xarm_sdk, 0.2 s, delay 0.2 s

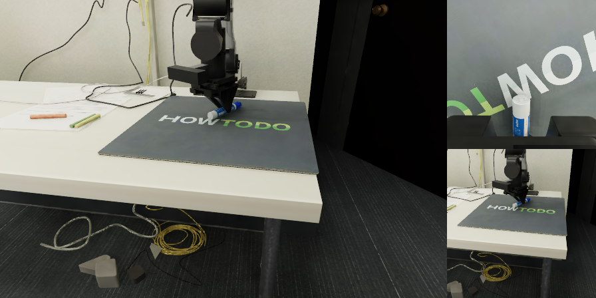R 194 39 20, -3 0 -100, -48 -88 1, 17. Camera 882 166 253, -88 -17 -45, -19 98 -1
arm.set_servo_cartesian([194.4, 38.6, 20.3, 179.5, 1.3, -28.7])
arm.set_gripper_position(190)

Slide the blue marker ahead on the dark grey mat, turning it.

arm.set_servo_cartesian([196.8, 38.4, 33.7, 179.4, 1.4, -32.5])
arm.set_gripper_position(0)
